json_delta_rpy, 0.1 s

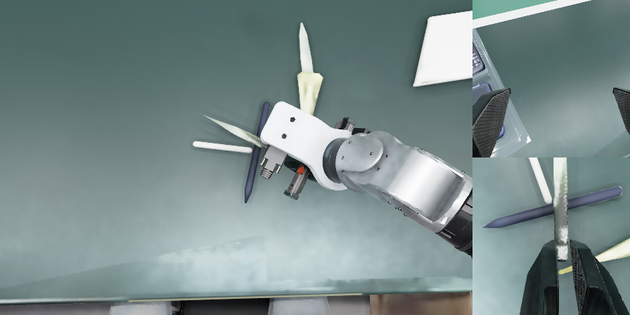R 246 -87 39, 21 43 -88, 89 -46 -2, 10. L 164 280 180, 75 -30 -59, -36 -93 2, 82. Camera 150 -5 707, 14 -3 -99, -1 -100 3

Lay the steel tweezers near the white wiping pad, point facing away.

{"right": {"position": {"x": -0.8, "y": -11.3, "z": 0.0}, "rotation": {"roll": 0.1, "pitch": 0.2, "yaw": -3.8}, "grip": 0.00}}
